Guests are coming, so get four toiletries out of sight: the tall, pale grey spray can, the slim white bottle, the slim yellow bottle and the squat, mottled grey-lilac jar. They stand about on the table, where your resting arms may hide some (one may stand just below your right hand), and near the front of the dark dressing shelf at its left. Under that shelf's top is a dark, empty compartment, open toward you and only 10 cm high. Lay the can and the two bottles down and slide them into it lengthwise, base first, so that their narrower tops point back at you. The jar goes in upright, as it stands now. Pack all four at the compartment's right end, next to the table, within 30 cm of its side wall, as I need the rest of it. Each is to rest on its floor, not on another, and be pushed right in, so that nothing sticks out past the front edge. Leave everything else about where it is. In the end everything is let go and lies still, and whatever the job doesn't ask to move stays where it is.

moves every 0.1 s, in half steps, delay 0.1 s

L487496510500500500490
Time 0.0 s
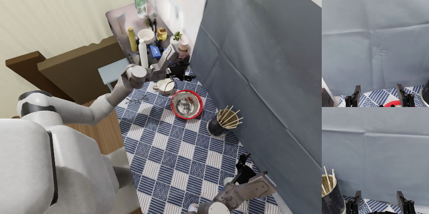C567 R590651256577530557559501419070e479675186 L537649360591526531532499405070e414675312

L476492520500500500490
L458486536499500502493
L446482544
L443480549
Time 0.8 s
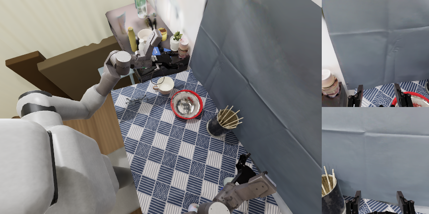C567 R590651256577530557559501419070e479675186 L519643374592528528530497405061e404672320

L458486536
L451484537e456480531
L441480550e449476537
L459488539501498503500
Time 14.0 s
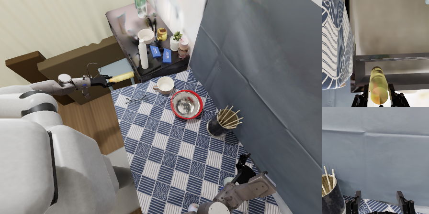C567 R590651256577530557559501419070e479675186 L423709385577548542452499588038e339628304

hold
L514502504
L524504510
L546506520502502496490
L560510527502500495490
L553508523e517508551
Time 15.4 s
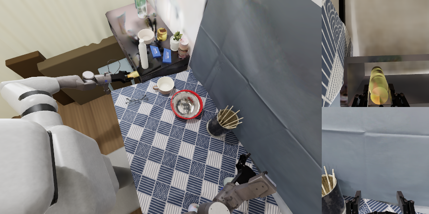C567 R590651256577530557559501419070e479675186 L453714399580541543453500588038e352639325

L558506528504500495490
L560504528504500495490
L566510529502500495490e548526534
L560508527e546522534
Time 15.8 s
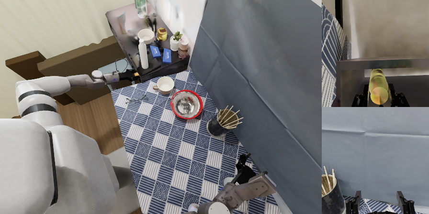C567 R590651256577530557559501419070e479675186 L466717405582538544453501588038e362646331

L560506527502502496490
L560508528502502496490
L555508524502500495490
L531502514
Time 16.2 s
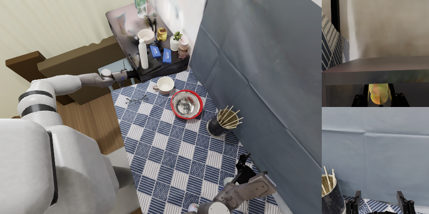C567 R590651256577530557559501419070e479675186 L476718410583535544453500588038e370650335

L526502509e523500517
L527506512e526498520
L529504513
L525502513
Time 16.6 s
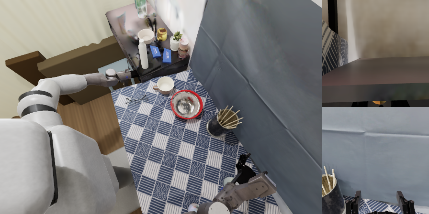C567 R590651256577530557559501419070e479675186 L481719412583535544453500588038e375652337

L521504507
L514504504
L512504503
L514504504e514496513
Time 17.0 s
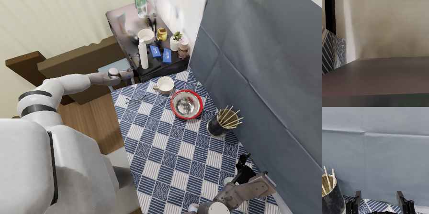C567 R590651256577530557559501419070e479675186 L483719414583534544453500588038e378653338

L516504503e516496514
L515502506
L508502506
L504500500
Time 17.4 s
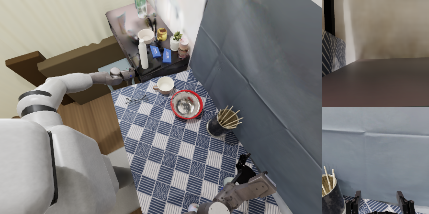C567 R590651256577530557559501419070e479675186 L486720415583534544453500588038e381653340

L502502496
L502502496
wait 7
L500500500500500500519
L500500500500500500519
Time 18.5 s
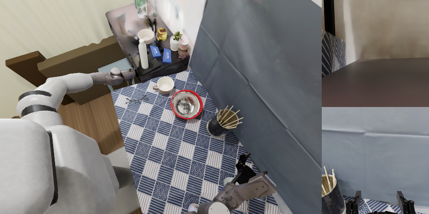C567 R590651256577530557559501419070e479675186 L486720415583534544453500588039e381653340

L500500500500500500516
hold
hold
hold
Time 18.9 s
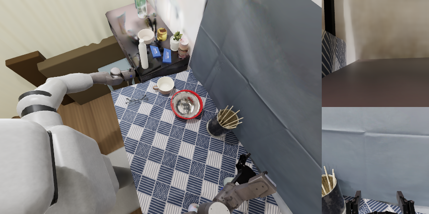C567 R590651256577530557559501419070e479675186 L486720415583534544453500588055e381653340

hold
L489496495
L478492490
L454486484
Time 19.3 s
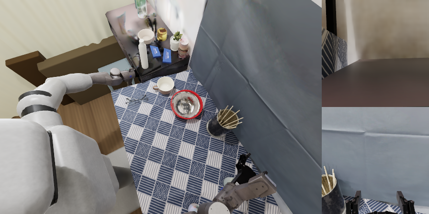C567 R590651256577530557559501419070e479675186 L484720413583535543454501589055e378651339

L440480478
L449486482
L450486480
L441480476
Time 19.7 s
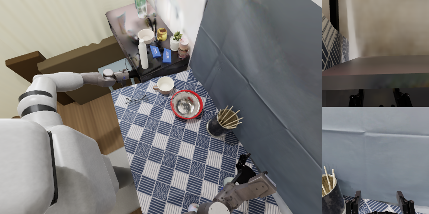C567 R590651256577530557559501419070e479675186 L474716409583534544453501588055e369645339

L442486477
L442486477e463444505
L439480475e462436507
L447488477
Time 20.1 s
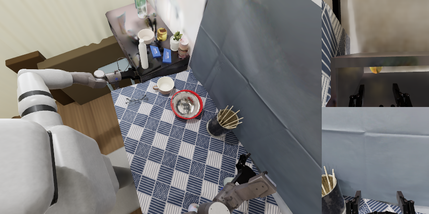C567 R590651256577530557559501419070e479675186 L461712403583534544453501588055e359634338

L447490477495496507500
L443484479492492508500
L452486479488490512500
L459492484482486516500
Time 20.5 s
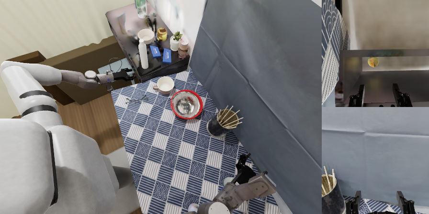C567 R590651256577530557559501419070e479675186 L451710400579541547448503585055e354624338

L475490487479482517500
L484490493479480519500
L492480492481482518500
L495472496482482516500
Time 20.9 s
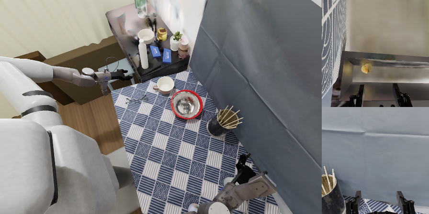C567 R590651256577530557559501419070e479675186 L447708398563560549434508575055e350617335

L502460496483484514500e479512469
L507452499485486515500e483524469
L517434501489488510500
L526424501491492509500
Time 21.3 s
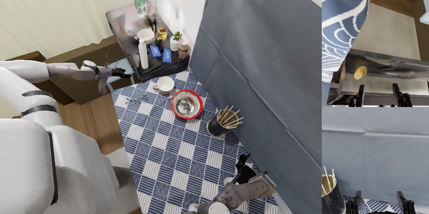C567 R590651256577530557559501419070e479675186 L447701397551572547427508568055e348618332

L528416501493494510500
L532408501496496509500e510516511
L539398500498498505500e518516519
L546388500498500504500
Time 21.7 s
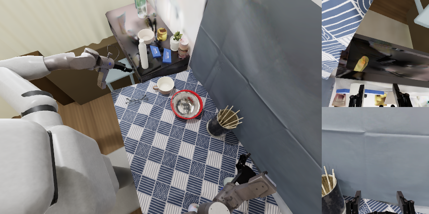C567 R590651256577530557559501419070e479675186 L451685396543579544423507563055e350619334

L547384503502502505500
L547382503502504505500
L546384500500504504500
L546382505502502505500
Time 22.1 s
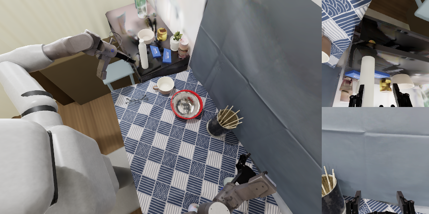C567 R590651256577530557559501419070e479675186 L459664395540582542423505564055e357616343

L543384506501500507500
L544386504501502507500
L536416507
L527444508504500502500
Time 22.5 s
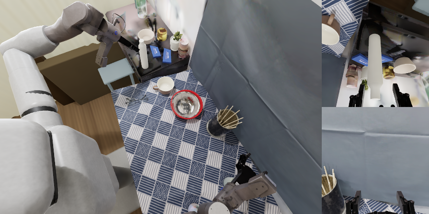C567 R590651256577530557559501419070e479675186 L467642395536584541423501564055e367610352

L512474503
L508488501
hold
hold
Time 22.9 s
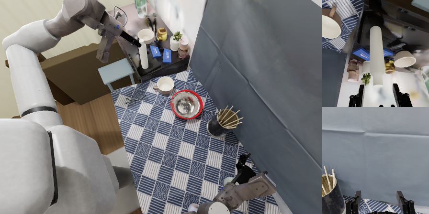C567 R590651256577530557559501419070e479675186 L468640395535584542423500564055e370608354

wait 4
L503504503500500500511
L508512508500500500511
L515532515500500500507
L519546521
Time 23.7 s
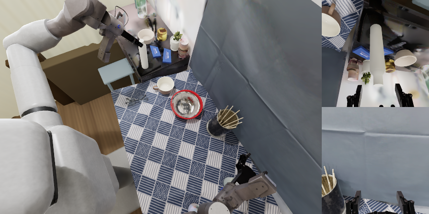C567 R590651256577530557559501419070e479675186 L470642398536583543423500564065e370607354

L510536513
L507530510
L510530511
L509532510
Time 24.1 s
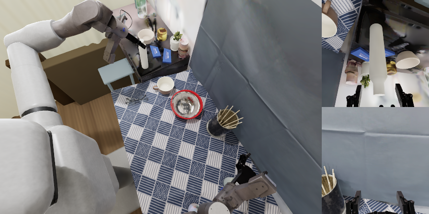C567 R590651256577530557559501419070e479675186 L473648401536583543423500564065e372606355

L508528508
L506522507
L503516503
L501514503
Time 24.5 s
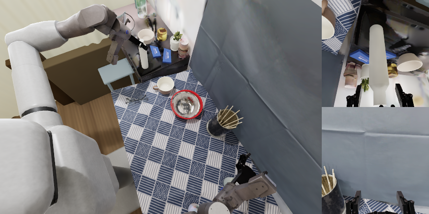C567 R590651256577530557559501419070e479675186 L474652403536583542423500564065e373606356

L503516503
L505518504
L505516504
L501514503
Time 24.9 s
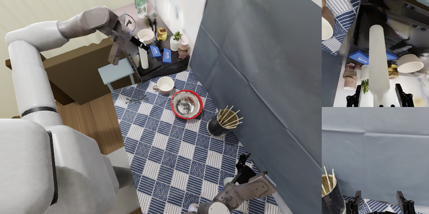C567 R590651256577530557559501419070e479675186 L475654404536583542423500564065e374606356

L500508500
L498506499
L498504499
L499504497
L499504497
L498504499
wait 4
L500500500499502502460
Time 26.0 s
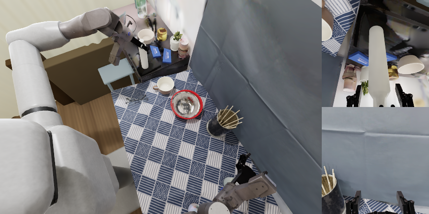C567 R590651256577530557559501419070e479675186 L475655404535583542423500564065e374605356

L500500500499500502460
L503500499500500500460
L500500500500500500460
L500500500500500500460
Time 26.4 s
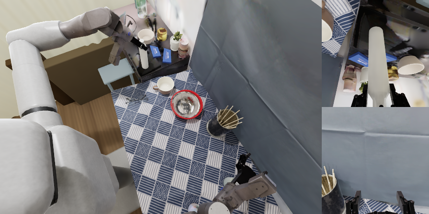C567 R590651256577530557559501419070e479675186 L475655404535584542423500564041e374605357

L500498500500500500460
L500490500
L500480500
L495466502497496497490
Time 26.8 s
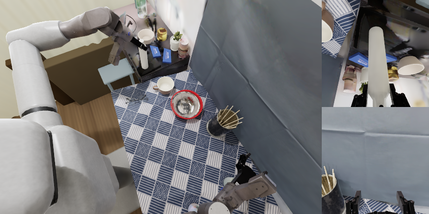C567 R590651256577530557559501419070e479675186 L475655403534584541423500564041e374605356

L488456501494492493490
L474466504490486489490
L463478504487480485490
L453494503484474482490
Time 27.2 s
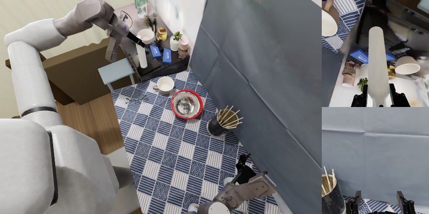C567 R590651256577530557559501419070e479675186 L470649403536585538418510556041e370607354

L451504498482474481490
L446510498479472482490
L448508499479472482490
L447508501480472480490
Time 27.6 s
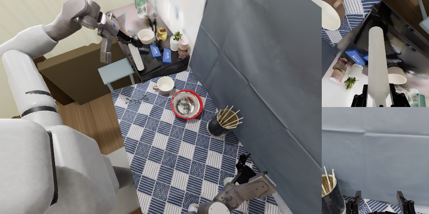C567 R590651256577530557559501419070e479675186 L460651402540586532411527537041e362613348

L445508500480472480490
L445510500478472481490
Re505498489 L448508499478472481490e458508455
Re505498489 L447510501480472480490e459502454
